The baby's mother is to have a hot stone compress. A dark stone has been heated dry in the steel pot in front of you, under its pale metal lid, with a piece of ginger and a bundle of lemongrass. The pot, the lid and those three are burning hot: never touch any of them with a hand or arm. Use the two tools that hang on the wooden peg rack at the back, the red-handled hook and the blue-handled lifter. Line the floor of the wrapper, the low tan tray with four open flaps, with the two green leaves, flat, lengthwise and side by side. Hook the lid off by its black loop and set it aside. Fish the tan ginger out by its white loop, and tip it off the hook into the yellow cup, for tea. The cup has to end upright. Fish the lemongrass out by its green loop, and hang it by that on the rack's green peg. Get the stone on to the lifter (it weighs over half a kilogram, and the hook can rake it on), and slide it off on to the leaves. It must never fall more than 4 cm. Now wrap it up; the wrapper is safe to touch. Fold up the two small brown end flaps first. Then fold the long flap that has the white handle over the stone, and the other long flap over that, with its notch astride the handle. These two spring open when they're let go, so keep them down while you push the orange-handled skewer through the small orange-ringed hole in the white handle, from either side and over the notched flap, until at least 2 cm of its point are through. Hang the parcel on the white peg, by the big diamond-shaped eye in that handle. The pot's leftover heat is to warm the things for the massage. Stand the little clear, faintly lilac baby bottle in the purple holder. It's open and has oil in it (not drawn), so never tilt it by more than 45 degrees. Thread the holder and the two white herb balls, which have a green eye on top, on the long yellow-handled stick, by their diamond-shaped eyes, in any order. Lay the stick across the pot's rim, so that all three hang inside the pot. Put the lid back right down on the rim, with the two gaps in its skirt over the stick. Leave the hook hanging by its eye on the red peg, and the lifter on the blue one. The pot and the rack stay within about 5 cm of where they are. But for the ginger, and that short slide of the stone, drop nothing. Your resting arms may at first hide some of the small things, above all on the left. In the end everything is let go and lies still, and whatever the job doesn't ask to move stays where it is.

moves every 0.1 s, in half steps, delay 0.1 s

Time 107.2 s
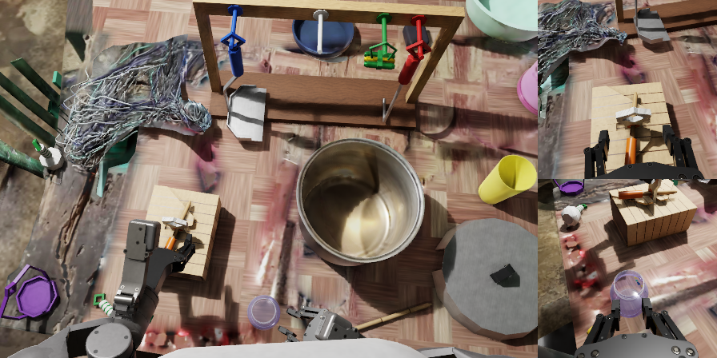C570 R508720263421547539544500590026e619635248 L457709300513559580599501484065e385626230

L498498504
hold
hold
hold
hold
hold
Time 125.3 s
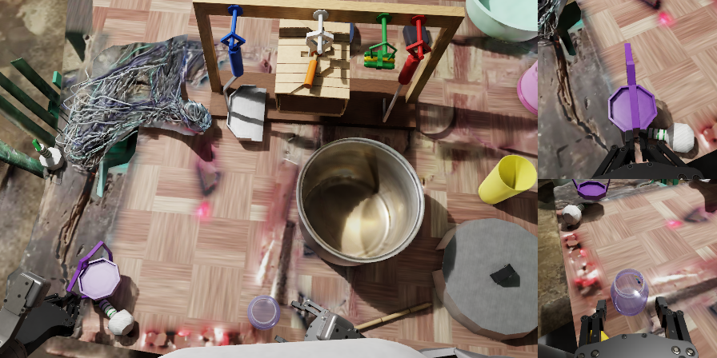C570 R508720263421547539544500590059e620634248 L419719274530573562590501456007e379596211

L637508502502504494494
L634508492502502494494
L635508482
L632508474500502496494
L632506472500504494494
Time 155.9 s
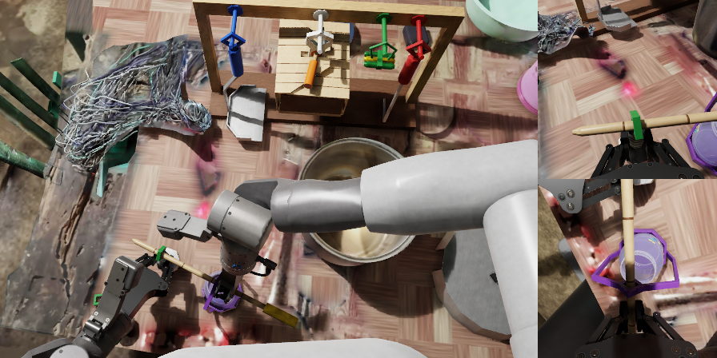C570 R484717275488597477542526587009e564618288 L455725293540547579589501455018e385630216

L560502472
L548502476
L525502488
L512500495
hold
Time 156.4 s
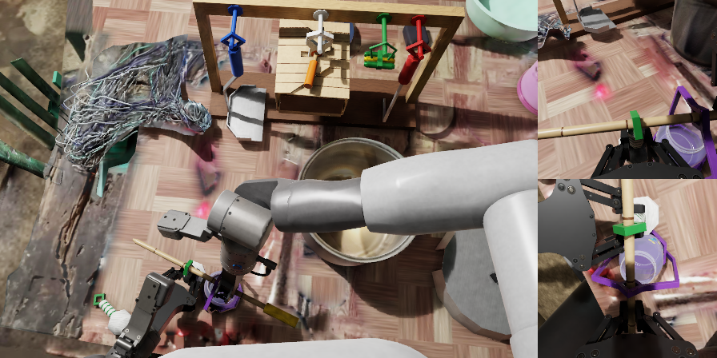C570 R484717275488597477542526587009e564618288 L466725287540547578589500454018e387635216

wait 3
L502500500502500500514
L502500500502500500514
L500502500500500500511
hold
hold
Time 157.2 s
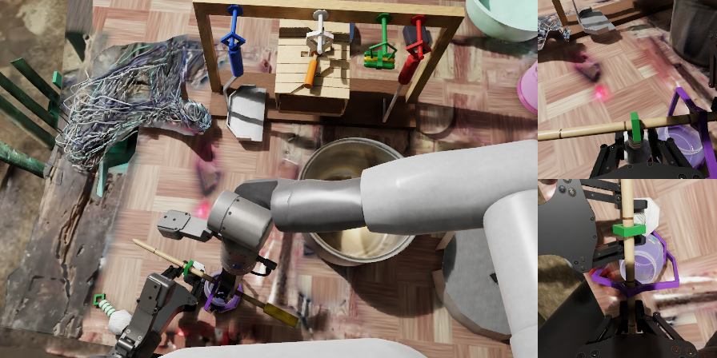C570 R484717275488597477542526587009e564618288 L466725287540547579589500454029e387635216

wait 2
L489488481
L479476459
L470478452488486501500
Re486482505 L469486454476472502500
R500492500e486474507 L464500471470460506500
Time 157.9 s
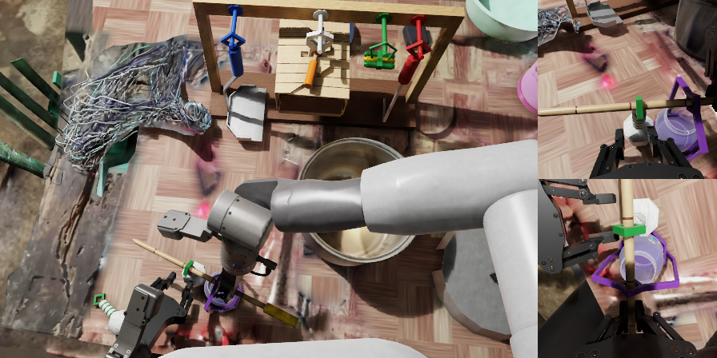C570 R484717275487596477543526587009e564617289 L461722281534552579592499461029e385631214

R502484502 L451518488469450510500
R504478504502494498492 L453516511473444508500
R509476507504490498492 L456514523476442506500
R515466517508482499492 L458502529480440501500
R524460522510476499492 L456496527480440497500
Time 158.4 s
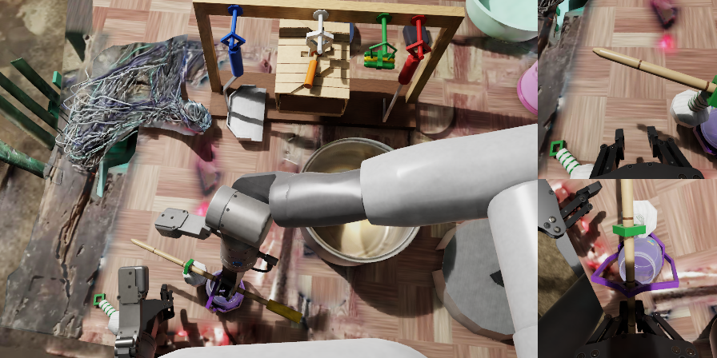C570 R486713276490597478538524589009e563611290 L447727279491574567599502511029e387635214

R526462526510476499492e505442508 L453490515479442488500
R526464524510476499492e498434506 L448488506479444482500e497494492
R530470528512474497492 L441492490476450474500e477460486
R530476524512474497492 L440500476473456464500
R530482524510476497492e498446498 L438504472471466462500
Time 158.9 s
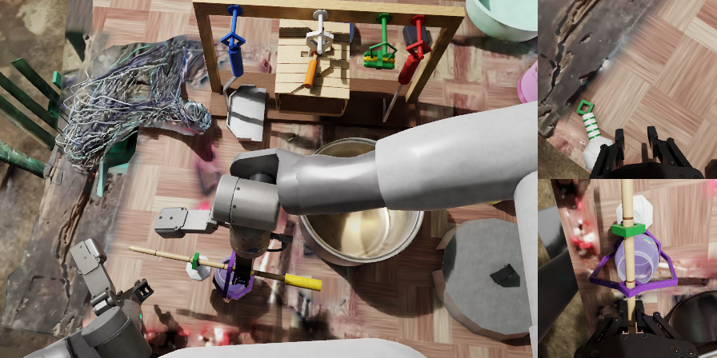C570 R492704282495599485516515597009e565599291 L435728276480591536581495558029e387634214

R530484524510476497492e492436497 L440508470471474462500
R532488530514474497492 L446512474476482468500
R530490524512474497492 L454514479480488473500
R530492522510474497492 L469512484487492481500
R530492526510476499492e497454492 L473508490491494489500
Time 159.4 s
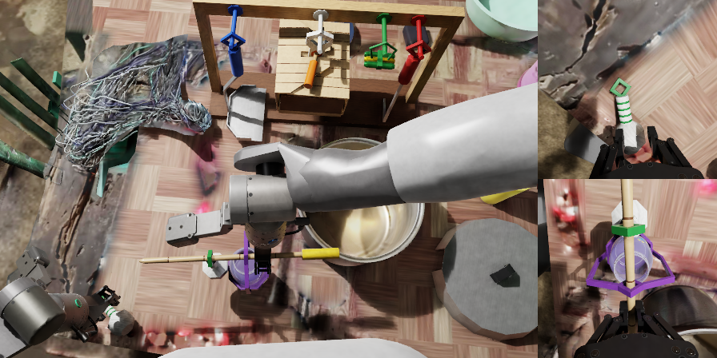C570 R499701288499600494493506600009e565588290 L425731269508599511566486574029e380615214

R528492522508480497492e499462492 L487504493496498494500
R526492520508482497492 L492500501
R511498507504490500492
R506500502
hold
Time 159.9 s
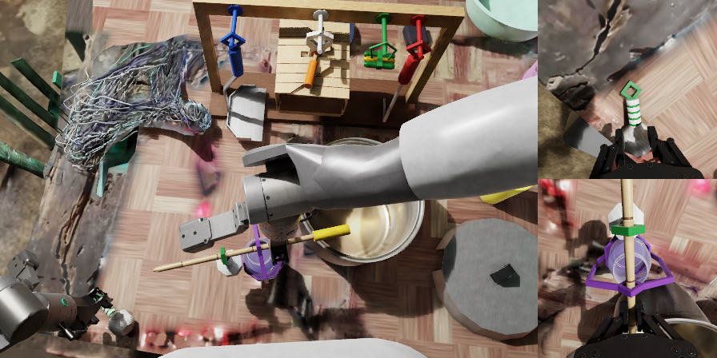C570 R504699292500600499479501598009e565582289 L423732267512599508564486576029e380613214

hold
hold
hold
hold
hold
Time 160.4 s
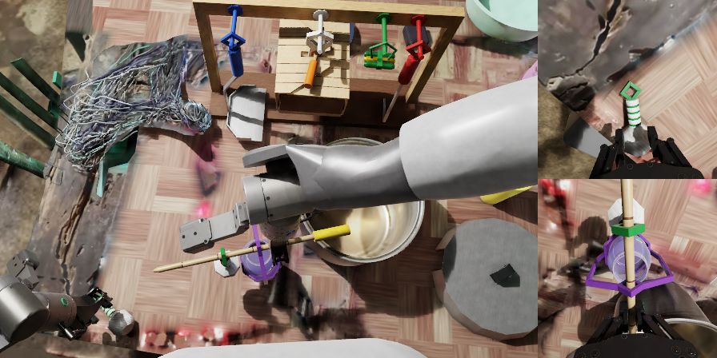C570 R504699292500600499479500598009e565582289 L423732268511599509564486575029e380614214

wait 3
L502520502490500497500
L506540504481500493500
L509542513486498495500
L507536516490498497500
L507530510496498496500
L504526506e517542487
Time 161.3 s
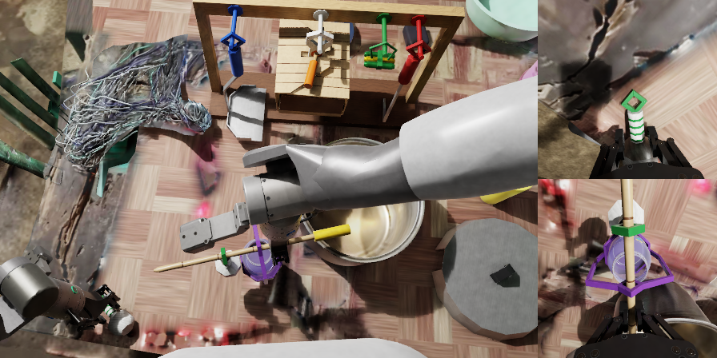C570 R504699292500600500479500598009e565581289 L424740268515599497564493576029e383626215

L502514500e513530485
L504506496
hold
hold
hold
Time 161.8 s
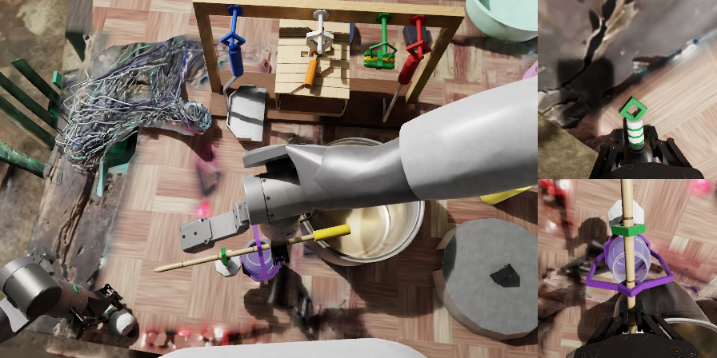C570 R504699292500600500479500598009e565581289 L425742268516599497564492577029e385630213

hold
L502502500498500500471
L502500500498500500471
L502498504500500500482
L500498502502500500484
L500500504502500500484
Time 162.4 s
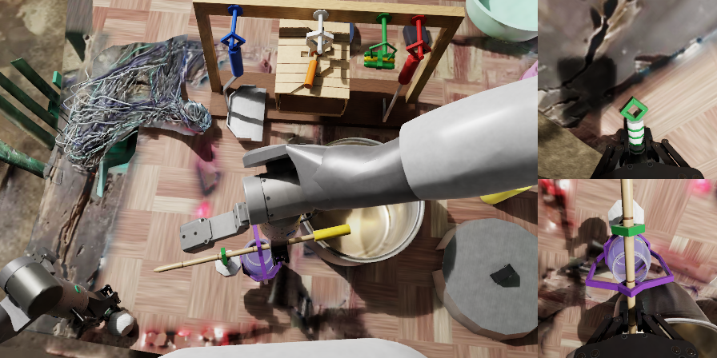C570 R504699292500600500479500598009e565581289 L425743268515599496564493577017e385630213

L500500502500500500484
L500478502502502502490
L500454502506506502490
L500458506520522505490
L503472508534538505490e483444483
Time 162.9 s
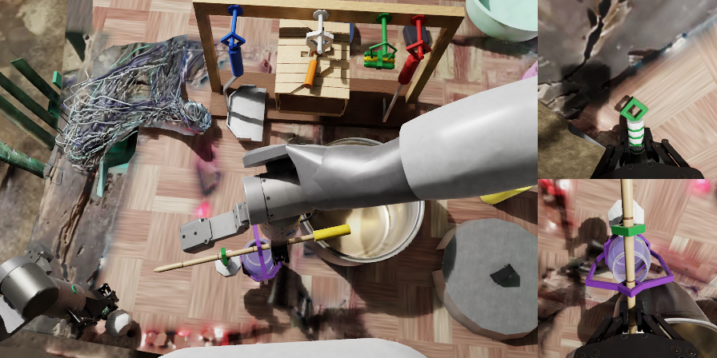C570 R504699292500600500479500598009e565581289 L425737269514599500567490573017e383626213

L519478509540546503490e485444487
L525480512542550501490
L534480520544548497490
L538484523546546493490
L538486523547546489490
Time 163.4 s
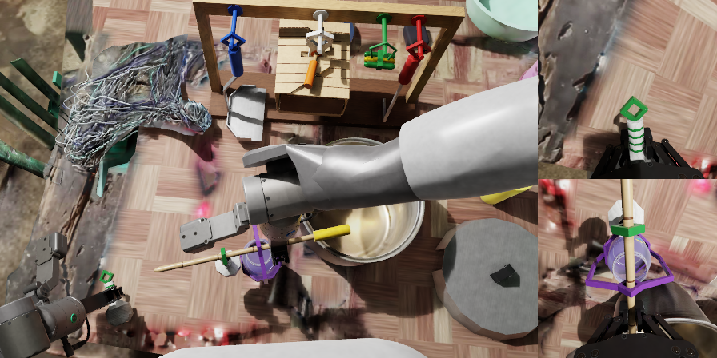C570 R504699292500600500479500598009e565581289 L430731276520592535590469530017e380613211

L534486522549544488490
L525486518549540488490
L527486514549538486490
L521480507551538488490
L516476503553536488490
